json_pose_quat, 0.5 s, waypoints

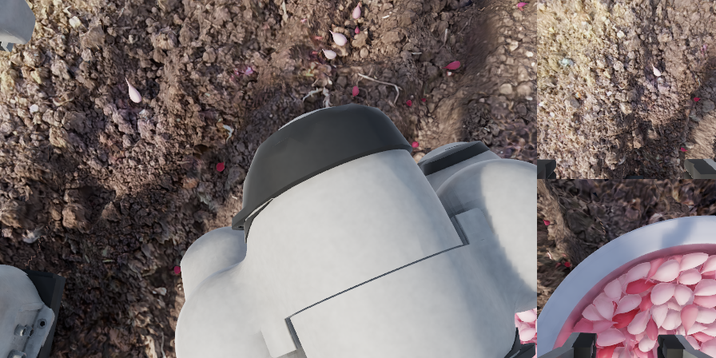R 180 -534 229, 1 0 -100, -59 -81 0, 39. L 326 205 419, -2 0 -100, -1 -100 0, 78. Camera -9 -225 1161, 26 3 -96, 13 -99 0
{"right": {"position": [0.180, -0.534, 0.229], "rotation": [0.000, -0.950, 0.312, -0.007], "gripper": 0.039}, "left": {"position": [0.326, 0.205, 0.419], "rotation": [0.002, 1.000, -0.005, -0.009], "gripper": 0.078}}

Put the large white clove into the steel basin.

{"right": {"position": [0.345, -0.539, 0.198], "rotation": [0.000, -0.998, 0.070, 0.000]}}
